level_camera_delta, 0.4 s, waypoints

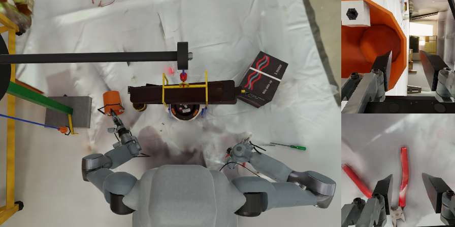R 282 1504 23, 0 100 0, -75 0 66, 40. L -476 1463 306, -49 10 87, -3 -99 10, 36. Camera 1591, -6 98 19, 100 6 0

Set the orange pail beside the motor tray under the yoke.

R500500500500500500501 L495501512500501500495
